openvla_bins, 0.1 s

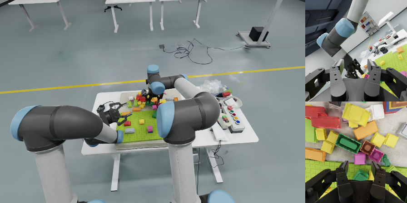R 12 1 1134, 3 69 72, 99 -14 9, 50. L -145 45 889, 87 -38 33, 39 92 3, 50. Camera 946, -3 -69 -72

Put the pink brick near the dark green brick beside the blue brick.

129 131 125 128 127 128 113 128 128 128 128 128 128 151
